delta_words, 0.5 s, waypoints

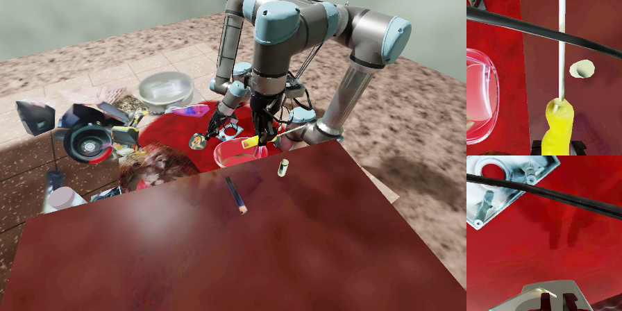R -135 804 773, -54 81 -22, 21 -12 -97, 14. L 78 443 419, 0 100 1, 24 1 -97, 28. Camera 874, 0 78 63, 100 0 0

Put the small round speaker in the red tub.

R left 22 up 12 near 6 tipaway 0 close 1 L right 0 close 28
